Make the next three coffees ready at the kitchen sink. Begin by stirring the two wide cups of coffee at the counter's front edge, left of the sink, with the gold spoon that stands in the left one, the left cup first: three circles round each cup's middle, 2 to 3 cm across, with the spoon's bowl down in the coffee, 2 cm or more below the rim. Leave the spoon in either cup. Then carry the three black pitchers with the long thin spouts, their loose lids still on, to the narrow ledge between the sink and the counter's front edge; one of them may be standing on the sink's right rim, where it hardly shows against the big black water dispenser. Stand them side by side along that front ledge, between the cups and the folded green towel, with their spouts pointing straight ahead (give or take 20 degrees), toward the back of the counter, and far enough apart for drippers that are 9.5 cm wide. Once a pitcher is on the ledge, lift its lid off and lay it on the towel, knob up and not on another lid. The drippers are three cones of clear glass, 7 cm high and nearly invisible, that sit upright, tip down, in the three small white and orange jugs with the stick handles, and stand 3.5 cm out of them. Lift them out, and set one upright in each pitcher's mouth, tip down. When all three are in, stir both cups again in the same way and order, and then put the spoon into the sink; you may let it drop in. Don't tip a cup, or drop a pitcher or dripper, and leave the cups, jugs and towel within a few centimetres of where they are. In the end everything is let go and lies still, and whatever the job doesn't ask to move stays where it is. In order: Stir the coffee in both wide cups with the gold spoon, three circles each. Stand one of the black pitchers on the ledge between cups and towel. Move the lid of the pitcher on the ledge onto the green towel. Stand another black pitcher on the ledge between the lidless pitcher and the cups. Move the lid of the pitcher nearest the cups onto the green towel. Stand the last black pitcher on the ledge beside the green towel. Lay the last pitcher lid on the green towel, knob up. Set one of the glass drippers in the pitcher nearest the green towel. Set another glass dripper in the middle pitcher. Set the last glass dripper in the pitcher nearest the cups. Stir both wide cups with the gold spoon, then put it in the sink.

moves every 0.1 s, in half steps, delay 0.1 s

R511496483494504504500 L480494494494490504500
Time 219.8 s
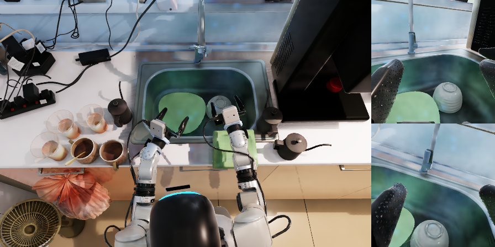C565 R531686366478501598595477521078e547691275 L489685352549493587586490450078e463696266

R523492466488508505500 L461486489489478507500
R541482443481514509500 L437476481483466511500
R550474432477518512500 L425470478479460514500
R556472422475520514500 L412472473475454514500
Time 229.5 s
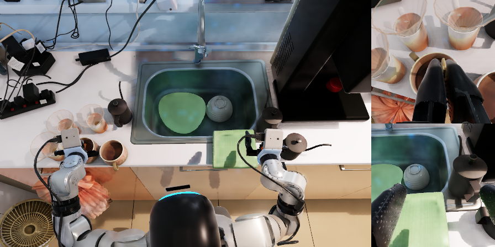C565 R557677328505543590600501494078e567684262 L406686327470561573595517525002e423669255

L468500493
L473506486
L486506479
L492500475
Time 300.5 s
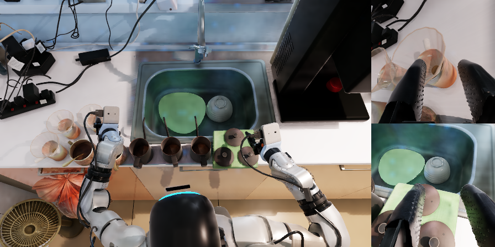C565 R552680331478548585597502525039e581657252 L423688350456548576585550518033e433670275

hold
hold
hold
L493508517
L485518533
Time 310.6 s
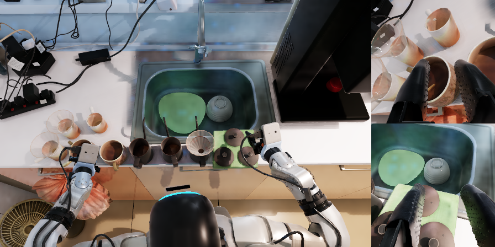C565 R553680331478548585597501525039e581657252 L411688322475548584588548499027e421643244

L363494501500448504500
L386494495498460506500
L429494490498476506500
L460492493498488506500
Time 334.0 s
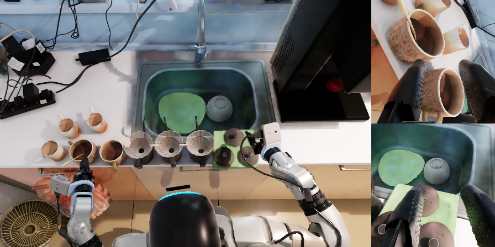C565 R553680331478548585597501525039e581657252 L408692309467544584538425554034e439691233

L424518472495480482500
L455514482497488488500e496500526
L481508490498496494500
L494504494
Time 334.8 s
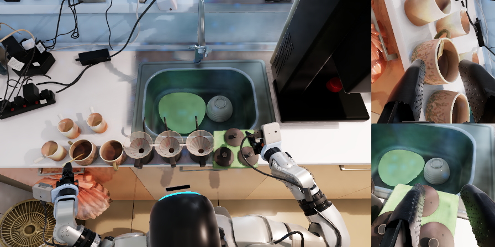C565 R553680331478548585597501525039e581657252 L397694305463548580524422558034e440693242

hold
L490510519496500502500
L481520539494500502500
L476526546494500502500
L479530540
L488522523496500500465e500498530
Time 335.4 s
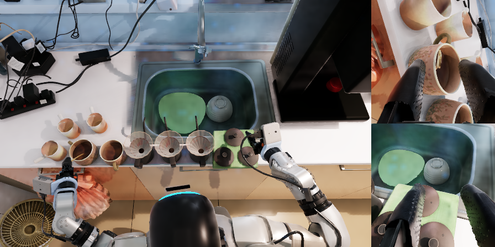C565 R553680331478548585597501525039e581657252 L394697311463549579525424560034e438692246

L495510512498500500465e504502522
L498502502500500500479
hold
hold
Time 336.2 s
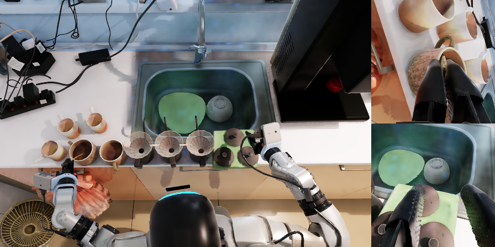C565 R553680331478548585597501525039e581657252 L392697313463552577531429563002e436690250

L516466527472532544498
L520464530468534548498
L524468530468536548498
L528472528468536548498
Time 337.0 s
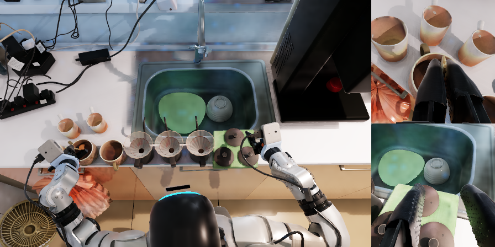C565 R553680331478548585597501525039e581657252 L400686323463558572583486554002e426676254

L530498520470532546498
L525500516477526536498
L519500512482520529498
L509498507491510515498
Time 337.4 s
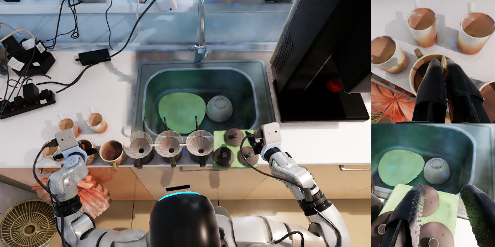C565 R553680331478548585597501525039e581657252 L405686326461561569591513539002e424672257

L502494502497504508498
L498492502
L496490502
L494492502
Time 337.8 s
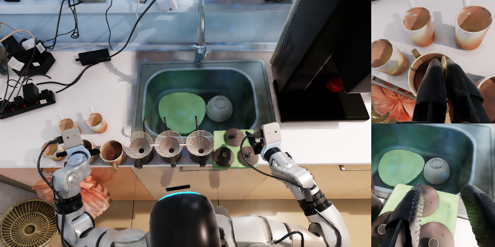C565 R553680331478548585597501525039e581657252 L406687326461561569591517537002e424671257

L496490502
L496492502
L498494502
L498496500
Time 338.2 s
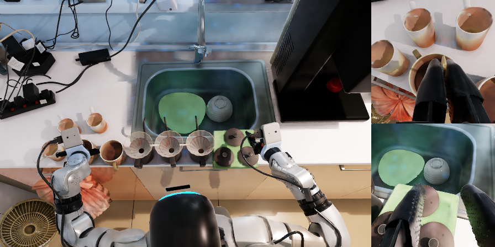C565 R553680331478548585597501525039e581657252 L405686326461561569591517537002e424671257

L498496500
hold
hold
hold
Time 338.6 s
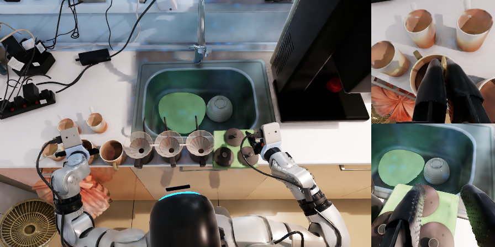C565 R553680331478548585597501525039e581657252 L405686326461561569591517537002e424671257

L490500495
L481504490
L477504484
L479504480
L488502477
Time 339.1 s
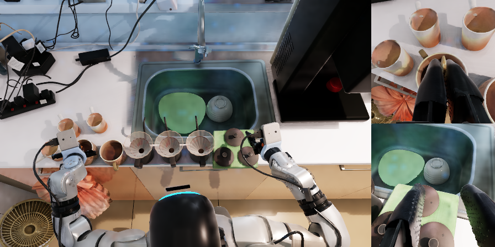C565 R553680331478548585597501525039e581657252 L402686324460561569591518537002e423670254

L496500478
L508498479
L516498481e496496478
L523500486e497498484
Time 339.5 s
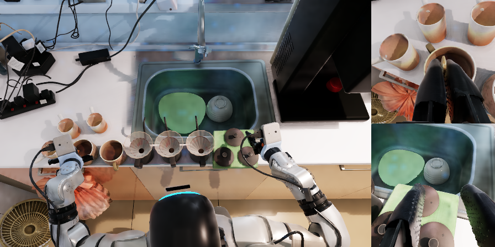C565 R553680331478548585597501525039e581657252 L401686320459560569591518538002e422670251

L529502494
L532502507
L527504510
L521506518
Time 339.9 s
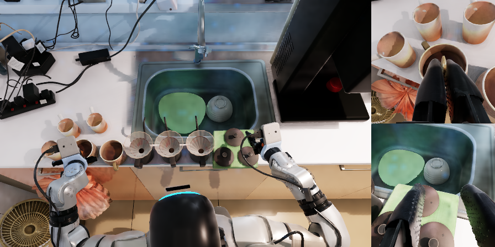C565 R553680331478548585597501525039e581657252 L405685320459559570591518538002e422671250

L515510519
L500510520
L492512519e497486514
L481512515
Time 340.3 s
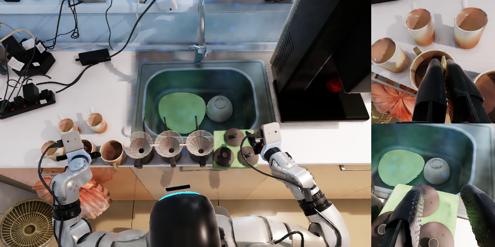C565 R553680331478548585597501525039e581657252 L407685324460559570591517537002e423670254

L475510510
L476508500
L475506492
L481504482
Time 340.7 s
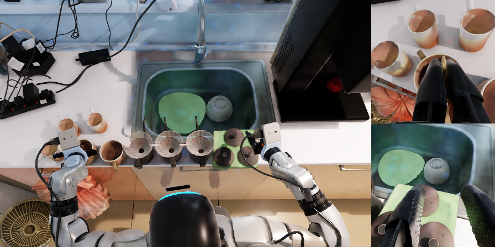C565 R553680331478548585597501525039e581657252 L403686325461560570591517537002e422668254

L484504477
L496500478
L506496478
L515496483
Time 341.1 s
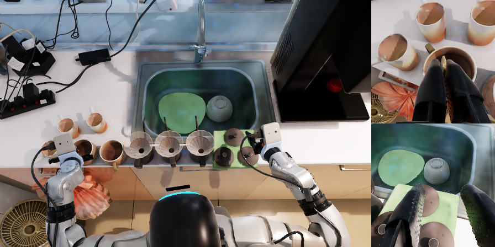C565 R553680331478548585597501525039e581657252 L401686321459560569591518538002e421668250

L523498486
L527500494
L528502500
L523504510
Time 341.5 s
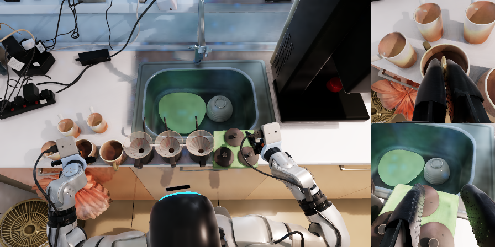C565 R553680331478548585597501525039e581657252 L404685320459559569591518538002e422669249

L521506516
L511510519
L502514520
L490512519
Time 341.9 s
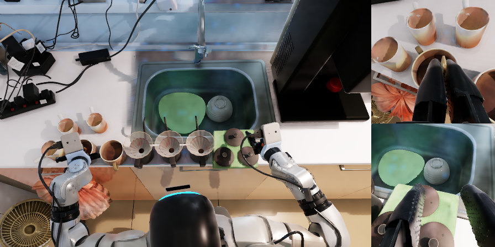C565 R553680331478548585597501525039e581657252 L407684323460559570591517537002e422669252

L483512515
L475510506
L472508500
L475506490
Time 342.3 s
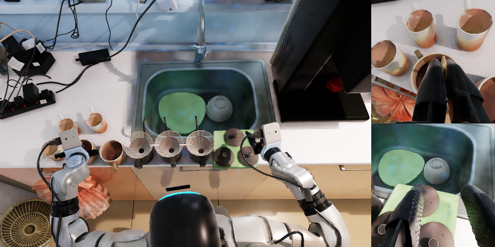C565 R553680331478548585597501525039e581657252 L405685325461560570591517537002e422668254

L477506484
L488504477
L494498477
L508498479
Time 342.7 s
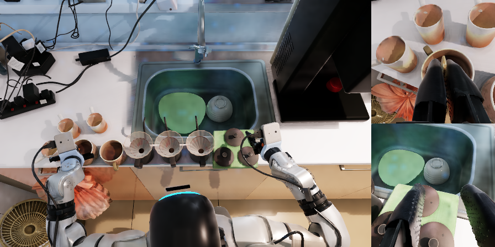C565 R553680331478548585597501525039e581657252 L401687322460561569591518537002e421667251

L514496481
L521496488
L527500492
L528504502
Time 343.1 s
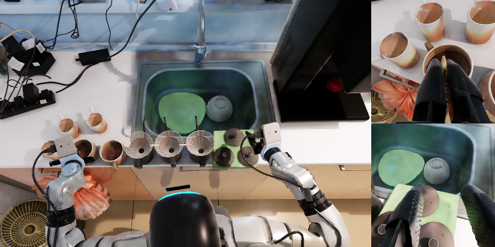C565 R553680331478548585597501525039e581657252 L403686320459560569591518538002e421668248

L525504508
L519506516
L515510519
L500512520
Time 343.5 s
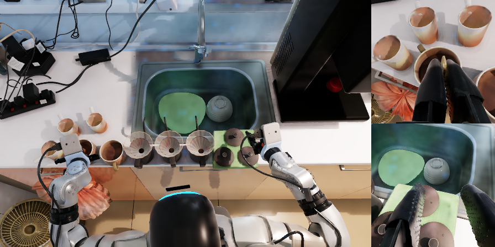C565 R553680331478548585597501525039e581657252 L407684322460558570591518537002e422669251

L490512519
L481512515
L475510510
L472508498
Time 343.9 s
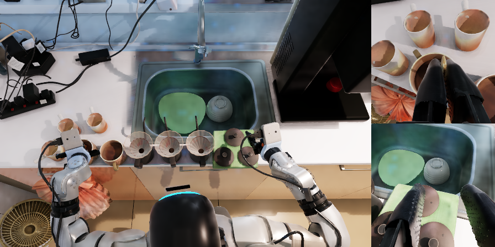C565 R553680331478548585597501525039e581657252 L406685325461560570591517537002e422668254

L473506492
L479504482
L484502479
L497468486
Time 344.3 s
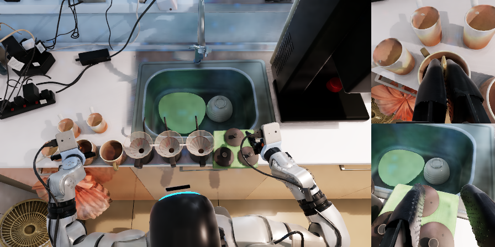C565 R553680331478548585597501525039e581657252 L402687323460561569591518537002e421666252

L510436497
L524414500
L530414496496504496498
L561446493492524495498
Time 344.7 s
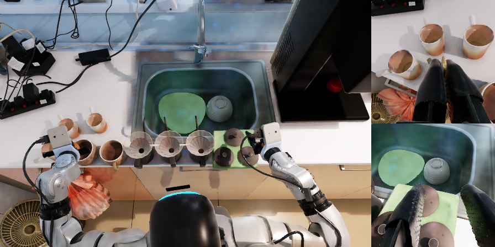C565 R553680331478548585597501525039e581657252 L403672324459557571591518538002e421662254

L585480487490544495498
L612504485490562497498e494480469
L626502484496570498498e494486469
L609524491498560498498
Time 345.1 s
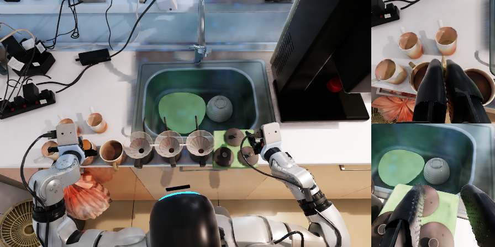C565 R553680331478548585597501525039e581657252 L417667322479560577598518513002e420657254

L586540499500546496498
L540562505502522500498
L511576509502508502498e504544476
L497574512e504532472
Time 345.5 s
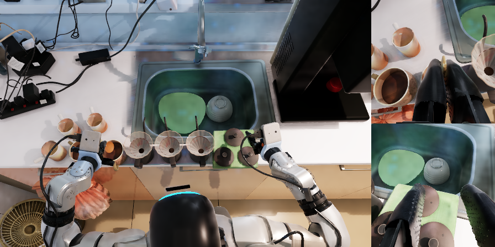C565 R553680331478548585597501525039e581657252 L432676321501561579598515487002e421662252

L495562516
L501536512
L498518506
L498506502
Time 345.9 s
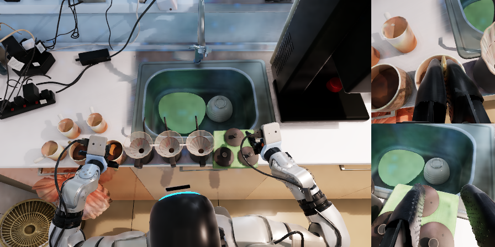C565 R553680331478548585597501525039e581657252 L431685323500560580598517487002e421667248

L500506500
L500504500
L500504500
L498504498
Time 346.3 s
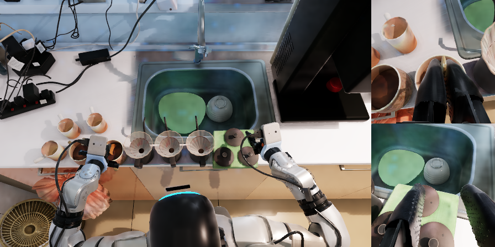C565 R553680331478548585597501525039e581657252 L431685323500560580598517487002e421667248

hold
hold
hold
hold
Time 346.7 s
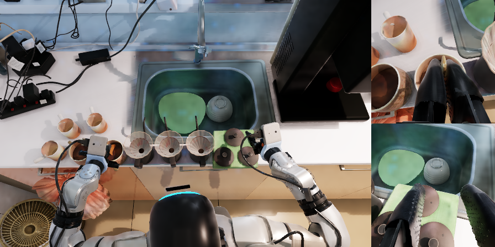C565 R553680331478548585597501525039e581657252 L431686323500560580598517487002e421667248

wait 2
L492502499
L484504497
L477502492
L477496486
L485492483
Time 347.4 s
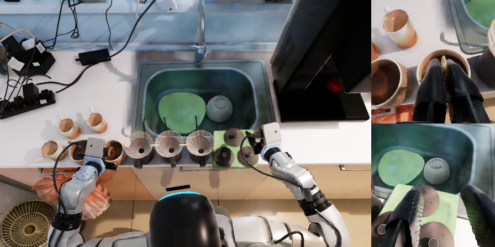C565 R553680331478548585597501525039e581657252 L429688321501562579598515487002e421667246

L496490480
L508488481
L516490481
L523494488
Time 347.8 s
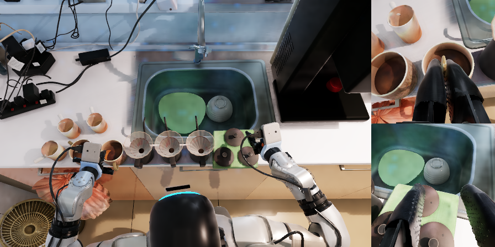C565 R553680331478548585597501525039e581657252 L428687318499561580598517488002e421667242

L527498492
L528500502
L527502510
L521506516
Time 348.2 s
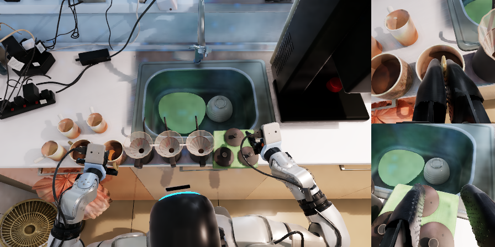C565 R553680331478548585597501525039e581657252 L432685318499559581598517488002e422668243

L515510519
L500510520
L494508522
L483506515
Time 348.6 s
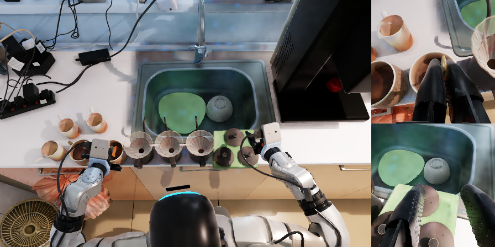C565 R553680331478548585597501525039e581657252 L433686321501560580598516487002e421668247

L475502510
L474502500
L474502494
L479498486
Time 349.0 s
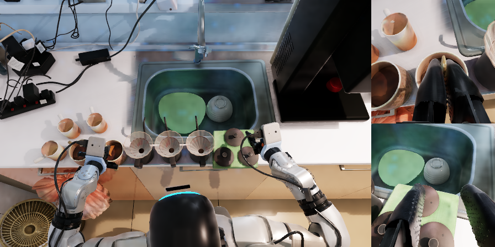C565 R553680331478548585597501525039e581657252 L430687322501561579598516487002e421667246

L483492483
L495490482
L506488480
L515490483
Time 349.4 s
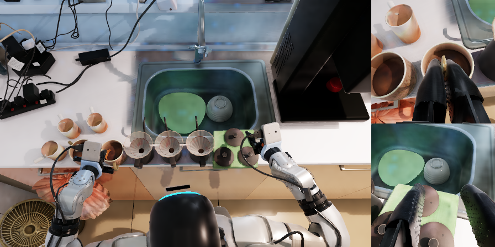C565 R553680331478548585597501525039e581657252 L427687319500561579598516488002e421667243

L523496486
L526496496
L528500500
L525502510
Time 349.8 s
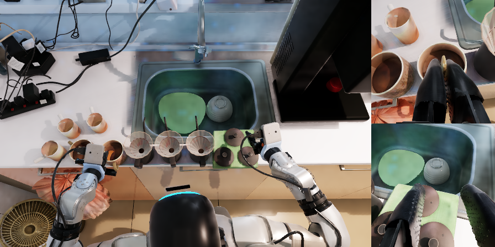C565 R553680331478548585597501525039e581657252 L431685318499559581598517489002e421668242

L523506514
L513508519
L502510520
L490508519
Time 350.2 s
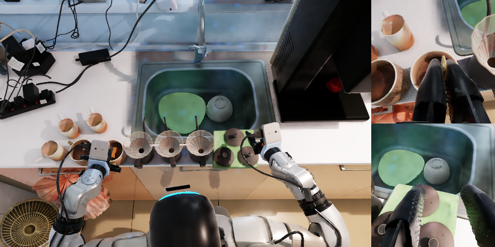C565 R553680331478548585597501525039e581657252 L434685320500559581598517487002e421668246

L482506519
L475504510
L474502504
L475500492
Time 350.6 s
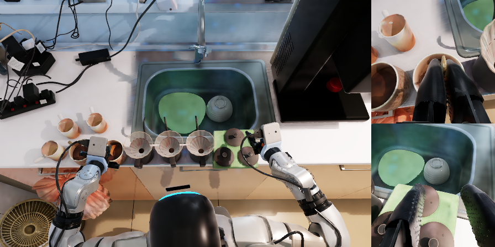C565 R553680331478548585597501525039e581657252 L431687323501561579598516487002e421667247

L477494486
L485490483
L495488482
L508490481
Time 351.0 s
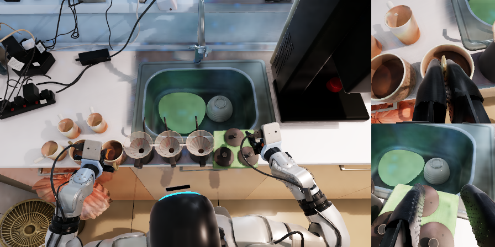C565 R553680331478548585597501525039e581657252 L427687319500561579598516488002e421666243

L516492481
L523494488
L527496494
L528498502
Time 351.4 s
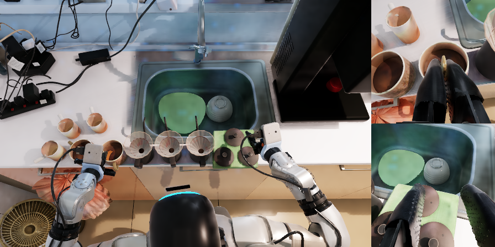C565 R553680331478548585597501525039e581657252 L429686317499560580598517488002e421667241

L527502508
L521508516
L515508519
L500510520
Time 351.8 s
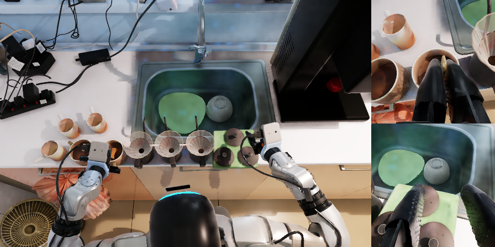C565 R553680331478548585597501525039e581657252 L433685319500559581598517488002e421668244

L492508519
L483506515
L475502512
L474502502
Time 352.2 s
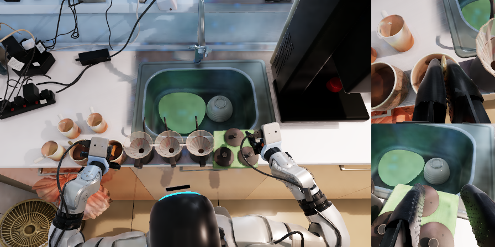C565 R553680331478548585597501525039e581657252 L432686322501560580598516487002e421667247

L474502494
L479498486
L483490483
L493480489
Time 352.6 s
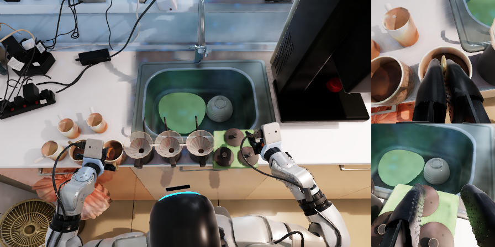C565 R553680331478548585597501525039e581657252 L428688320500562579598515488002e421665245

L502470498
L512442503
L518422499
L522420502
